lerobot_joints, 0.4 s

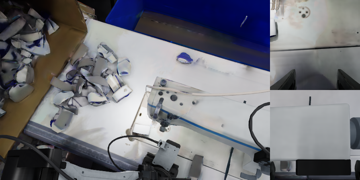R joints -13 77 98 -85 -6 -12, 273 -275 309, 47 0 -89, 1 -100 0, 98. L joints -72 86 46 -32 -33 -64, 179 -16 63, 60 -6 -80, -6 -100 3, 51. Camera 46 27 812, 40 15 -90, 36 -93 0
{"right_j1.pos": -13.4, "right_j2.pos": 76.7, "right_j3.pos": 98.4, "right_j4.pos": -84.5, "right_j5.pos": -6.4, "right_j6.pos": -12.2, "right_grip.pos": 100, "left_j1.pos": -71.6, "left_j2.pos": 86.3, "left_j3.pos": 45.6, "left_j4.pos": -32.4, "left_j5.pos": -33.3, "left_j6.pos": -63.6, "left_grip.pos": 52}

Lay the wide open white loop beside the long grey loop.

{"right_j1.pos": -13.4, "right_j2.pos": 76.7, "right_j3.pos": 98.4, "right_j4.pos": -84.5, "right_j5.pos": -6.4, "right_j6.pos": -12.2, "right_grip.pos": 100, "left_j1.pos": -67.2, "left_j2.pos": 71.1, "left_j3.pos": 34.1, "left_j4.pos": -28.1, "left_j5.pos": -34.3, "left_j6.pos": -51.1, "left_grip.pos": 51}
